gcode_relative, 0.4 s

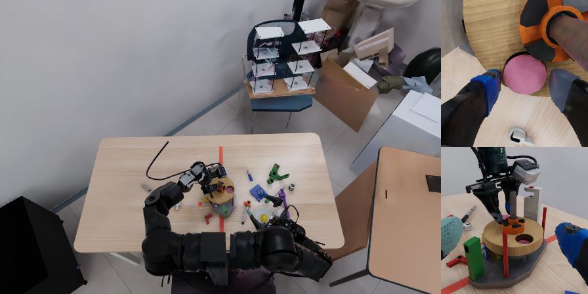R 228 -143 180, 61 78 16, 79 -61 -1, 83. L 344 43 96, 8 -16 -98, -95 -31 -3, 39. Camera -131 -18 1224, 52 1 -86, -2 -100 -2

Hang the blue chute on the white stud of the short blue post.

T1 G91 G1 X0.0 Y0.0 Z0.0 A0.0 B0.0 C0.0 S82.7
T2 G91 G1 X0.9 Y-0.6 Z2.4 A-0.2 B-0.2 C0.0 S49.3
